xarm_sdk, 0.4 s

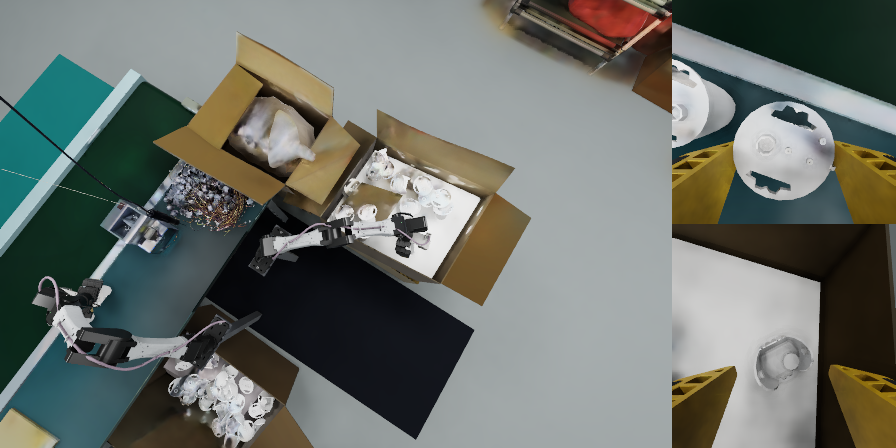R -503 -577 -52, -52 4 -85, -16 98 15, 93. L 483 307 68, 37 13 -92, 34 -94 1, 87. Camera -286 -298 1267, 9 -13 -99, -85 -53 0
right.set_servo_cartesian([-503.1, -576.8, -51.7, 170.3, -30.1, -165.9])
right.set_gripper_position(840)
left.set_servo_cartesian([483.1, 306.6, 67.7, 179.7, -23.1, 20.1])
left.set_gripper_position(790)

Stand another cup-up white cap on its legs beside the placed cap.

right.set_servo_cartesian([-504.2, -571.4, -67.4, 171.4, -30.3, -166.2])
right.set_gripper_position(848)
left.set_servo_cartesian([482.1, 306.1, 64.9, 179.4, -23.1, 20.2])
left.set_gripper_position(734)
